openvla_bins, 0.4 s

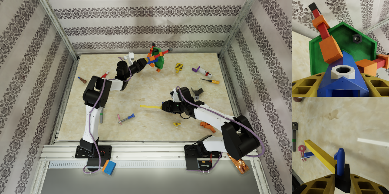R 110 66 962, -64 9 76, 76 21 61, 17. L -1 -227 1036, 79 -55 27, 27 -8 -96, 38. Camera 966, -2 -49 -87

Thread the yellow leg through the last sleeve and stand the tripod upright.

134 102 112 193 158 133 0 96 126 124 38 158 117 0
